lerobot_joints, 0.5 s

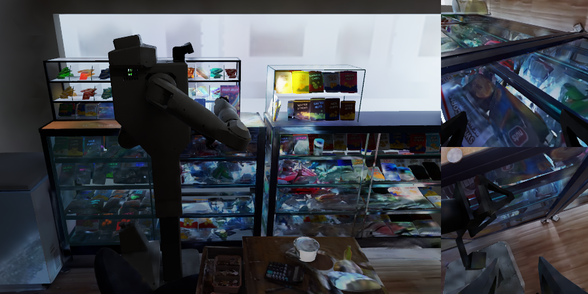R joints -61 -33 82 127 -106 -53 -44, 362 134 50, 15 56 -82, 91 -40 -10, 37. L joints -39 -3 6 -136 -89 -7 48, 352 248 -100, 75 1 -66, -66 1 -75, 89. Camera 62 -1807 640, 13 93 -34, 99 -14 0
{"right_j1.pos": -61.5, "right_j2.pos": -33.0, "right_j3.pos": 81.8, "right_j4.pos": 127.2, "right_j5.pos": -106.2, "right_j6.pos": -53.2, "right_j7.pos": -44.0, "right_grip.pos": 42, "left_j1.pos": -38.9, "left_j2.pos": -3.3, "left_j3.pos": 6.2, "left_j4.pos": -136.2, "left_j5.pos": -88.6, "left_j6.pos": -6.6, "left_j7.pos": 47.8, "left_grip.pos": 99}

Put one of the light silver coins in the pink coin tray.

{"right_j1.pos": -72.7, "right_j2.pos": -18.4, "right_j3.pos": 89.5, "right_j4.pos": 119.0, "right_j5.pos": -105.4, "right_j6.pos": -52.1, "right_j7.pos": -35.2, "right_grip.pos": 42, "left_j1.pos": -39.1, "left_j2.pos": -3.2, "left_j3.pos": 6.5, "left_j4.pos": -136.2, "left_j5.pos": -88.3, "left_j6.pos": -6.7, "left_j7.pos": 47.8, "left_grip.pos": 99}
